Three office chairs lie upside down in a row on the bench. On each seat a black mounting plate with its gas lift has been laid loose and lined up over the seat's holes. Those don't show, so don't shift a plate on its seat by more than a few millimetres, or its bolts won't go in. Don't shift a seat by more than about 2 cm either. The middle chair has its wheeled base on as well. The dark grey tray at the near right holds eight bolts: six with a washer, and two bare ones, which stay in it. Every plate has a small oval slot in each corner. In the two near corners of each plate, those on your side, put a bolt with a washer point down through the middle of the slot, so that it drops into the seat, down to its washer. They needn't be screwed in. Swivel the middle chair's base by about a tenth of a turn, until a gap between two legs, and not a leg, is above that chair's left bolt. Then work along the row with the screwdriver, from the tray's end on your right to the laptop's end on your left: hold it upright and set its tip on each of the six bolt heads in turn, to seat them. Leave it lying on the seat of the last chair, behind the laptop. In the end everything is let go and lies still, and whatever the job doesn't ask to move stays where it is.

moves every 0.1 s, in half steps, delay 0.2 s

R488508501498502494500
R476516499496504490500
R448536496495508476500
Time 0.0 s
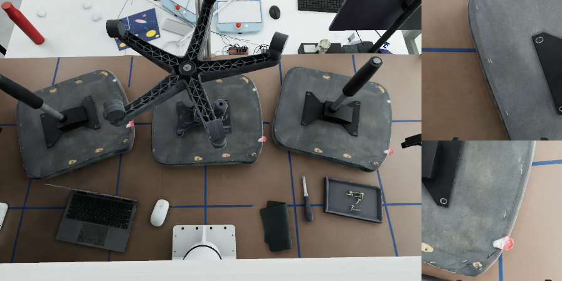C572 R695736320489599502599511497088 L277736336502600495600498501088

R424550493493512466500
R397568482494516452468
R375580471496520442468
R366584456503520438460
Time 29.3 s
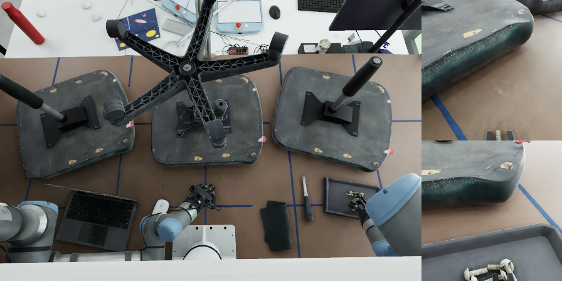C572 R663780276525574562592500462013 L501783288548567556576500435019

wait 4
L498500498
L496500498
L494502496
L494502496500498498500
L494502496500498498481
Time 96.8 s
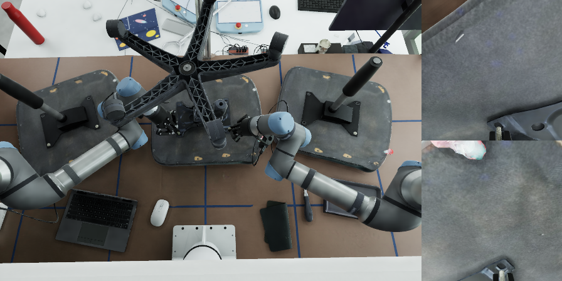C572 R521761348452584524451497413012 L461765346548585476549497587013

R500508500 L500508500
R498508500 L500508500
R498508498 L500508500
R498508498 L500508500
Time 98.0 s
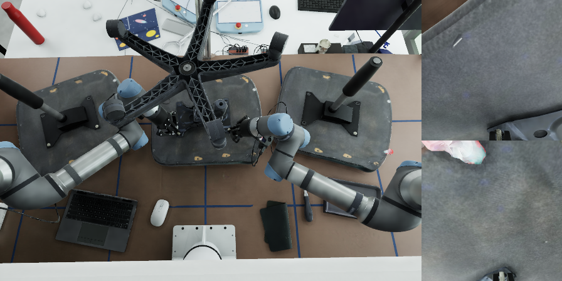C572 R521764348452584524451497413012 L461767346548584476549497587013

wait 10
R500500500498500500514 L500500500502500500514
hold
R500500500498500500509 L500498500502500500508
R500498500498500500509 L500500500500500500508
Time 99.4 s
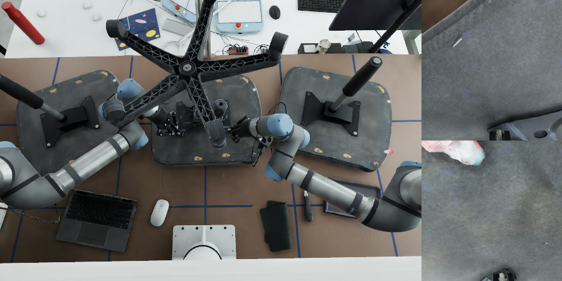C572 R521765348452585524451497413012 L461767347548585476549497587013

R502492502 L498496500500500500505
R504488502500500500495 L496492500500500500494
R510470500 L490478504
R516456495 L486464507
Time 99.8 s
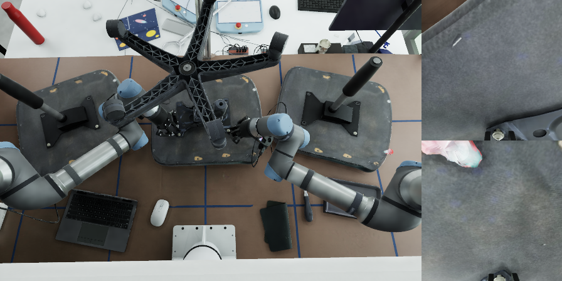C572 R521765347452585523451496413022 L461767347548585477549496587022

R530438491500502502500 L477438513502502500500
R539422484498506502500 L469418519504502500500
R563426477488518506500 L459400530516508499500
R585432468480530511500 L450388538528514499500
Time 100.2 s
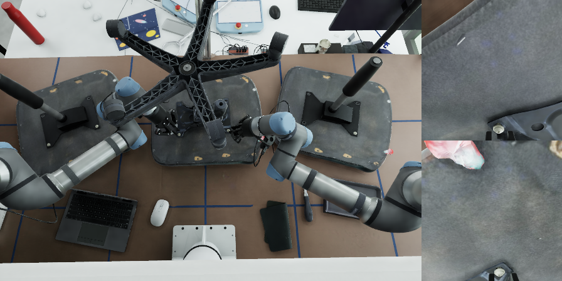C572 R523760347452585523451496413021 L460763347548585477549496587021

R612458459469548515500 L440386553546526498488
R636482450459564522500 L431386563562534497488
R654502444451576524492 L423388573576542499479
R664514439447584528492 L419390579586548498479
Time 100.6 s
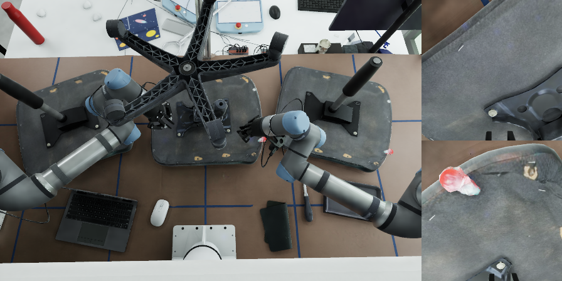C572 R532753343452585522441488420021 L455751351547587483554487583021

R671522435445588528492 L415390582590550500487
R675524435443590530490 L413390582594552500491
R681526430441590528500 L415388580596552502500
R685526430439590529500 L419386577596552504500
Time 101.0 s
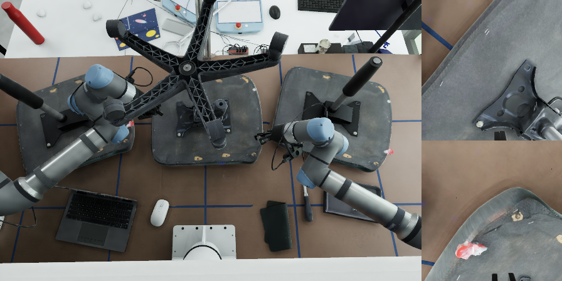C572 R552754336450584521421466448014 L446738360547588504568461562002

R691526426435586529500 L425382573598550508500
R699526424431584527500 L429380567599548512500
R705522417427580527500 L436378561599544514500
R711520413425578525500 L440376553601542516500
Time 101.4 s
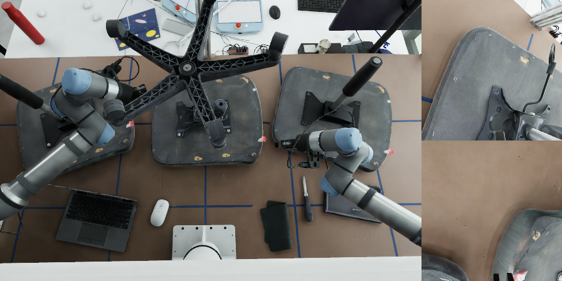C572 R576758326447583518416447496011 L435724370550581531579443522000

R712516407423574525500 L446374544601538520500
R716514403423572523500 L450374538601536522500
R716512399425572521500 L455372530601534524500
R716510397425570519500 L461372524601532526500
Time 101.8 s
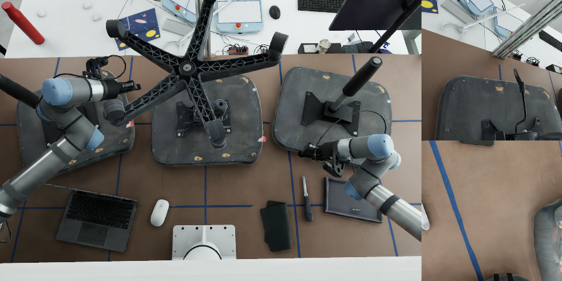C572 R598761318443581511425443535011 L429711376552569551583446488000

R714508393429572517500 L471370515601528528500
R714508389429572515500 L478370507601524528500
R711506385432574513500 L494380510591518526500
R709506381432576513500 L505390518583514523500
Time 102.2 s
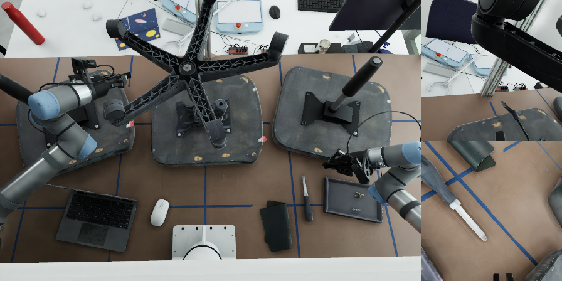C572 R624762306438579503446454571011 L424696379554549569584467457000

R703508379436576511500 L519414529563510517500
R699512378438576511500 L528436541547506514500
R674516389446568508500 L530460545528504509500
R652520400452560506500 L530476543516502505500
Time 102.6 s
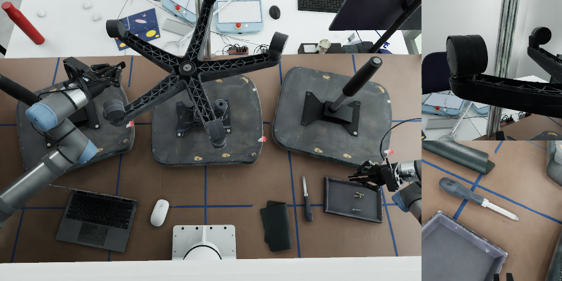C572 R649763292435576501474476593011 L424682381555528578583492444000

R611522425466544503500 L521488533508500502500
R578524447476532503500 L513494523
R547518468486520503500 L507496514
R525512483492510500500 L502498510
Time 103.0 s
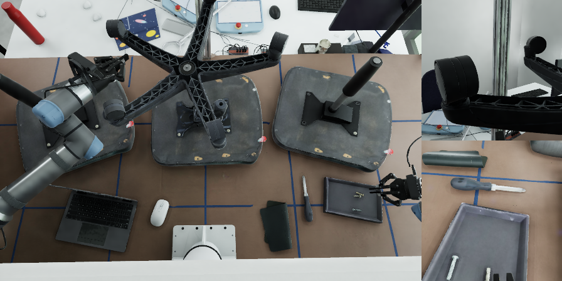C572 R668765280434575503499495600011 L428679385556522580582500443000

R512506492496506500500 L500498506
R504504498 L500498504
hold
hold
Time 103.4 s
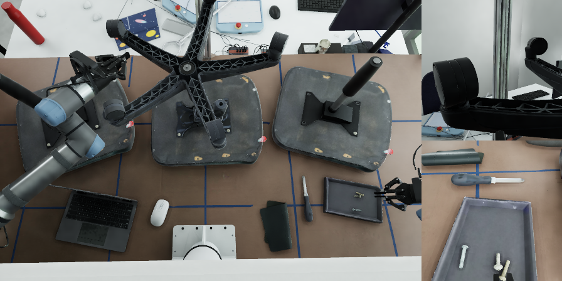C572 R672767277433575504505500600011 L428679387555522580582500443000

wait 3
R492504500
R486510501
R470522501
R454532500
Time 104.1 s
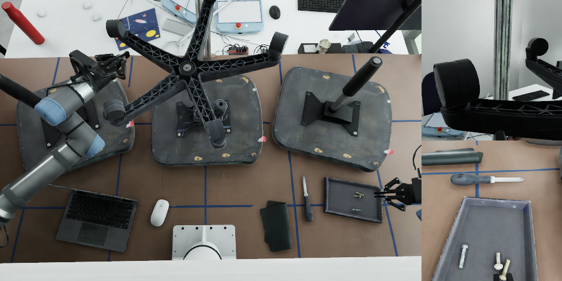C572 R672768277433575504506500600011 L428678387555522580582500443000

R444540500
R436546501
R434548501
R434548501
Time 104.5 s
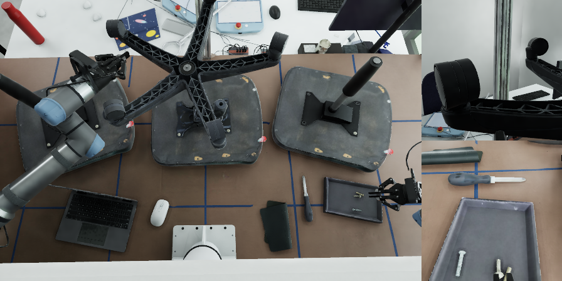C572 R667771277433575504506500600011 L428678387555522581582500443000

R444544500
R454540500
R468532499
R478524501
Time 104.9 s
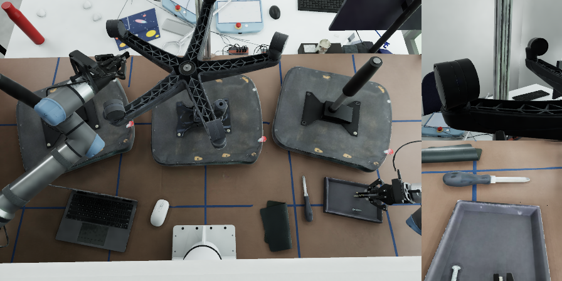C572 R660777278433575504506500600011 L428678387555522580582500443000

R486516501
R492508500
R496504500500502500489
R498502500500502500489
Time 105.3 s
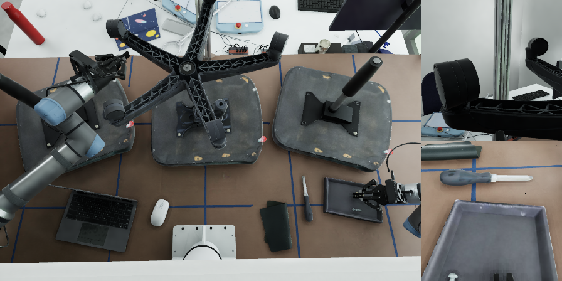C572 R657780278433575504506500600011 L428678387555522580582500443000

R498500500500502500489
hold
hold
hold
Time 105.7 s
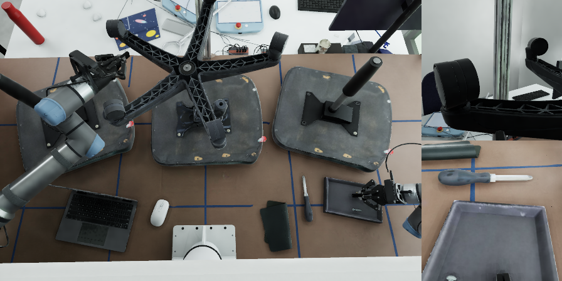C572 R656780278433575504507500600004 L428678387555522580582500443000

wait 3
R500496500
R498492498
R490490492
R479490487
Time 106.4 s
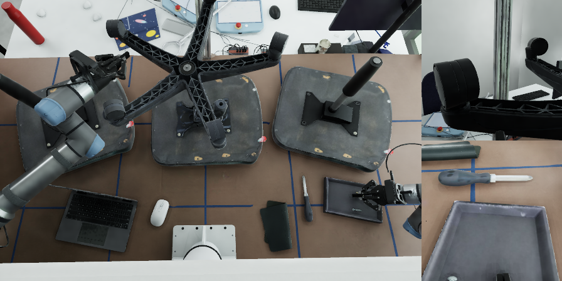C572 R656780278433575504507500600004 L428678387555522580582500443000

R473496483
R467502481
R473506485
R480508489
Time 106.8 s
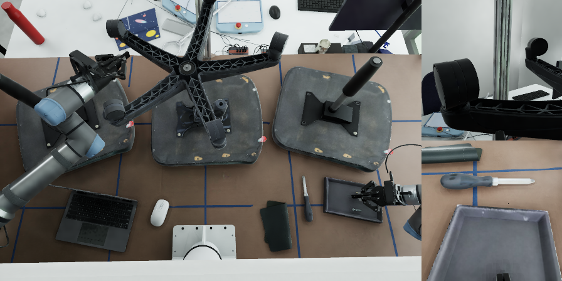C572 R654779276434575504507500600004 L428678387555522580582500443000

R488506493
R494504496
R496502498500500500514
R498502500500500500506
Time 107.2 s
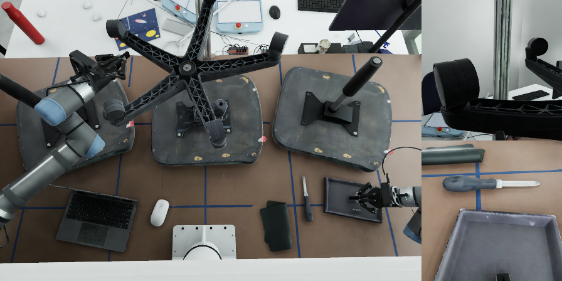C572 R652780275434575504507500600004 L428678387555522580582500443000

R500500500500500500506
R500500500500500500506
hold
hold
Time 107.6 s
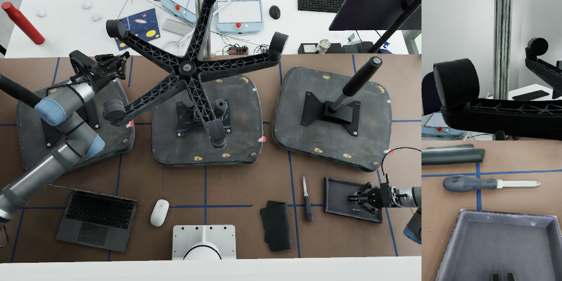C572 R651780274434575504507500600012 L428678387555522580582500443000

hold
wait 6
R500500500500500500508
R500500500500500500508
R500498500500500500511
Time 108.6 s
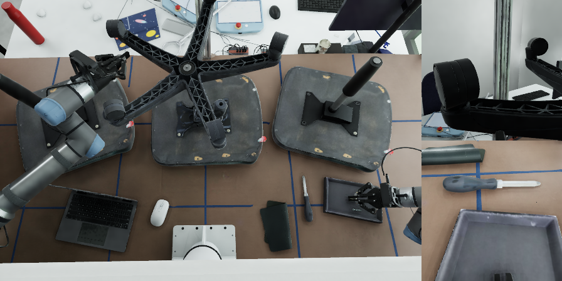C572 R651780275434575504507500600010 L428678387555522580582500443000

R502494500500500500511
R508482500500500502505
R512472499
R532466499502500506500
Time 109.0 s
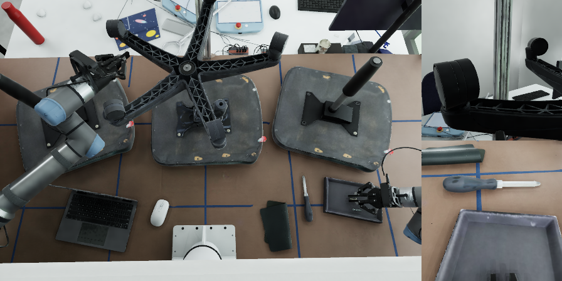C572 R651780275433575504507500600019 L428678387555522580582500443000

R548464496502500508500
R570470495503500514500
R586476494501500518500
R582482495501498518500
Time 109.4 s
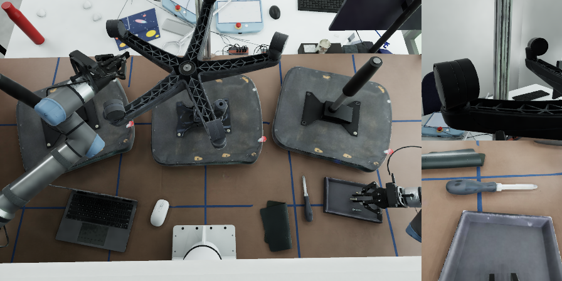C572 R655776274432573505507500600021 L428678387555522580582500443000

R574488495501498516500
R552492496500498510500
R532496499500500506500
R516498499
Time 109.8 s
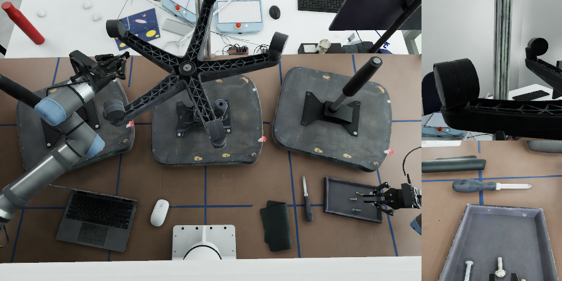C572 R665774274427568505507500600021 L428678387555522580582500443000

R506498500
hold
hold
hold
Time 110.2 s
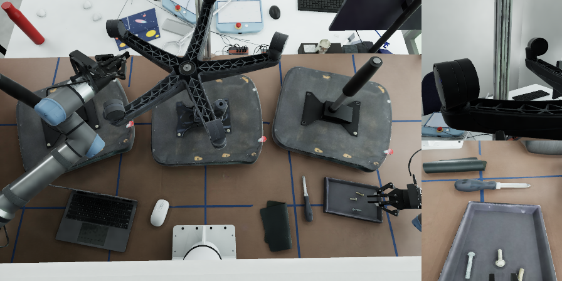C572 R668773273426567505507501600021 L428678387555522580582500443000

hold
R492504502
R486508503
R470516503
R456522504
R448528502
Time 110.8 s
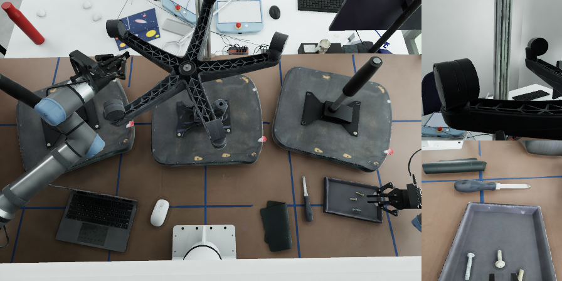C572 R667774274426567505507500600021 L428678387555522580582500443000

R444530500
R452530500
R460528500
R474524499
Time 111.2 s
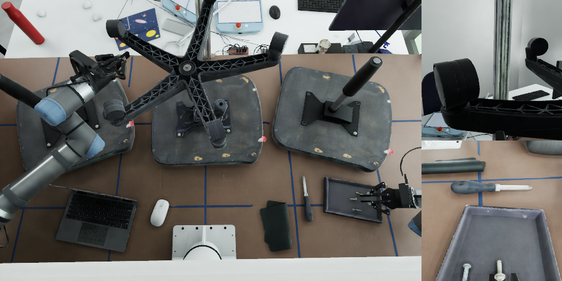C572 R661776274426567505507500600021 L428678387555522580582500443000

R484518499
R492512498
R496508498
R498504500502498500480
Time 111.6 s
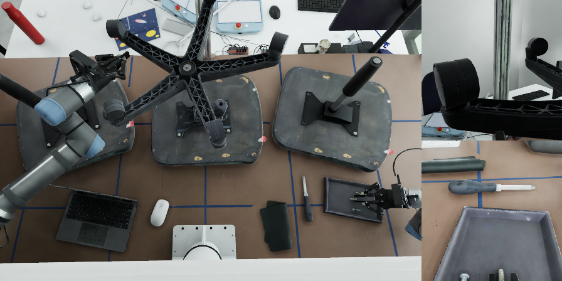C572 R657779274426567505507500600021 L428678387555522580582500443000

R498502500502498500480
R500502500500498500480
hold
R500500500500500500488
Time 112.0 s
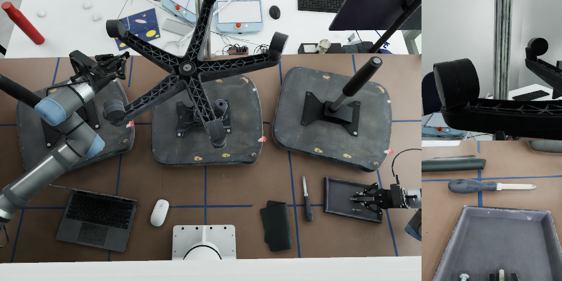C572 R657780274426567505507500600017 L428678387555522580582500443000

R500500500500500500488
R500500500500500500488
hold
R500496500
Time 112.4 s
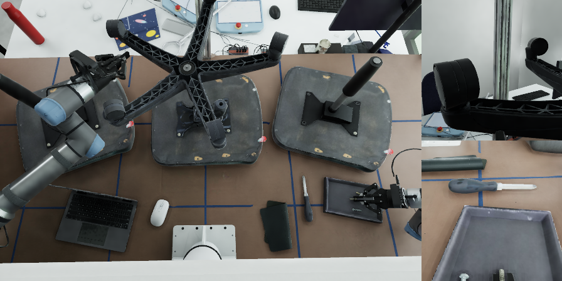C572 R657780274426567505506500600012 L428678387555522580582500443000

R502490500
R504472500
R506456500
R498436510500500496490
R489422522500500492490
R464420552499498482490
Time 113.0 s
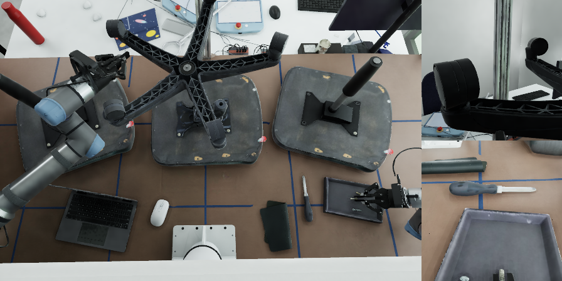C572 R657777274426567504506500600012 L428678387555522580582500443000

R441420579501494474490
R414428608500492464490
R393432629500490458490
R380432643500488452490
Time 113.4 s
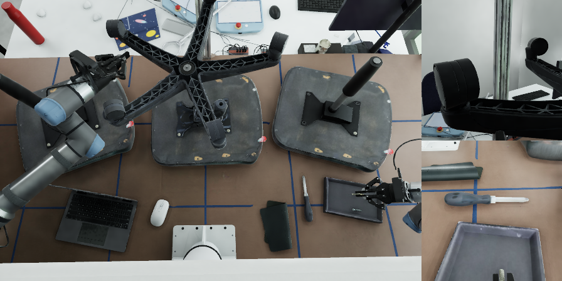C572 R653769280430571504505499600012 L428678387555522580582500443000

R374432651500488446490
R374432657499488440490
R375432665501488434490
R377436675503486422490
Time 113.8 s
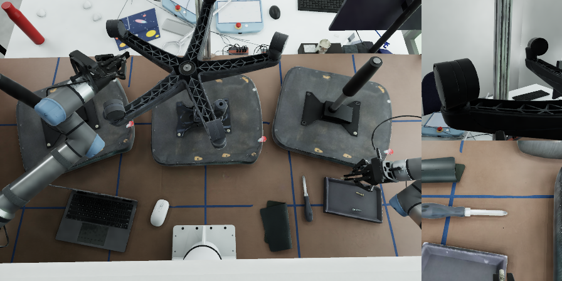C572 R640762296444583501500499600012 L428678387555522580582500443000

R380438687504486412490
R388442695508484400490
R394446703509484390490
R401446706511482379490
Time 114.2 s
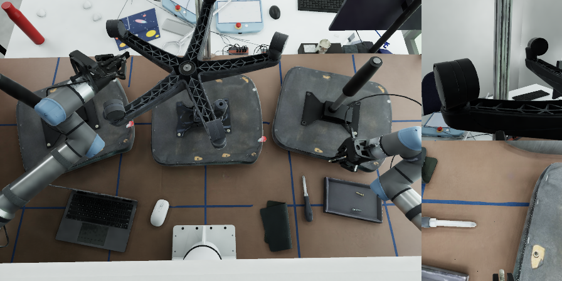C572 R627757314465594501496498600012 L428678387555522580582500443000

R407444710511482373490
R416450702511482373490
R422456691511482377490
R437480659510484396490
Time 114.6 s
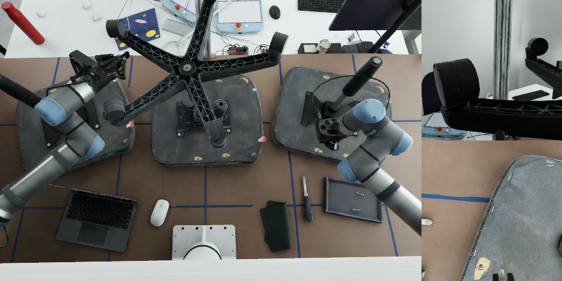C572 R617754336500600504491496600012 L428678387555522580582500443000

R451504624507486418490
R469530581504490446490
R484550549503494468490
R493552526501496482490
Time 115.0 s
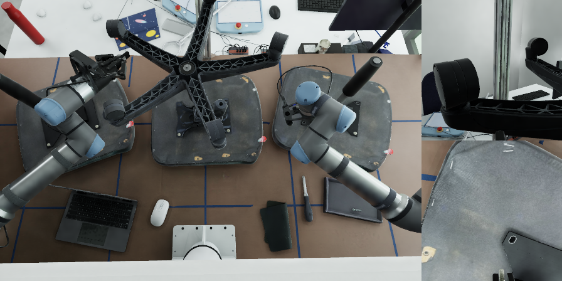C572 R609752356543590509484498599012 L428678387555522580582500443000

R499546512502498490490
R498532506
R500520504
R500510502
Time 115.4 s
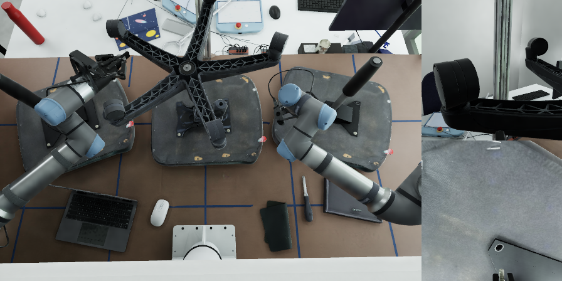C572 R608758361552585511481499598012 L428678387555522580582500443000

R500506502
hold
hold
hold
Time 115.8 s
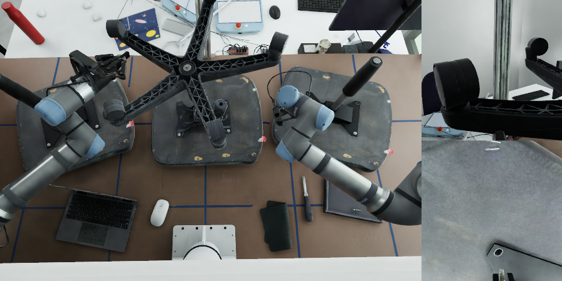C572 R608760361553584511481499598012 L428678387555522580582500443000

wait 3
R500500498
R500502498
R498504498
R498506498
R498508498502500502490
R500508498
R500508498
R502508496
R500508496
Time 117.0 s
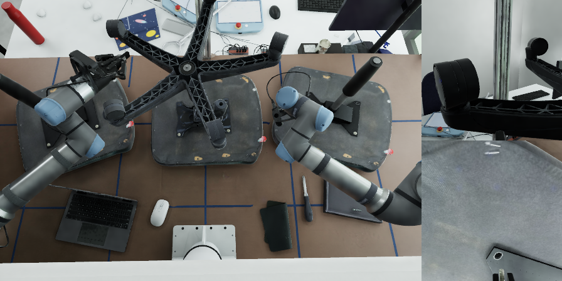C572 R607761361552585512481498598012 L428678387555522580582500443000

R500508496
R500508498
R500508498
R500508498
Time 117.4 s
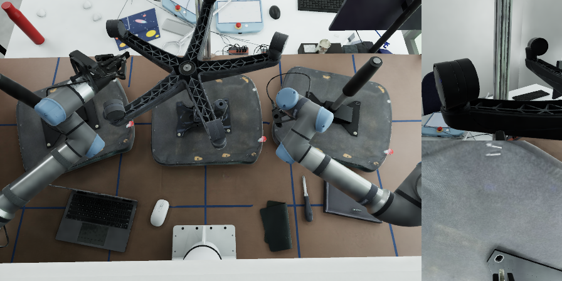C572 R607762360552585512481498598012 L428678387555522580582500443000

R500508498
R500508498
R502508498
R502508498
